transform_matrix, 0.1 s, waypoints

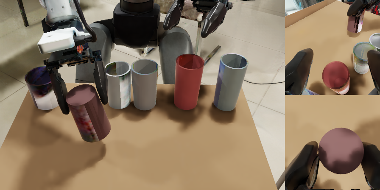R 427 -128 34, 64 15 -75, 3 -98 -17, 52. L 307 60 103, 73 -56 -40, -67 -72 -19, 74. Camera 806 -57 374, -75 5 -66, 8 100 -1
right matrix: 0.766 0.031 0.642 0.427 -0.086 -0.985 0.151 -0.128 0.637 -0.171 -0.751 0.034; gripper: 0.052
left matrix: 0.178 -0.665 0.725 0.307 -0.403 -0.722 -0.563 0.060 0.898 -0.192 -0.396 0.103; gripper: 0.074

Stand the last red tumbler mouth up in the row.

right matrix: 0.757 0.020 0.653 0.428 -0.275 -0.896 0.347 -0.125 0.593 -0.443 -0.673 0.057; gripper: 0.011
left matrix: 0.376 -0.646 0.665 0.328 -0.147 -0.750 -0.645 0.054 0.915 0.145 -0.377 0.103; gripper: 0.075
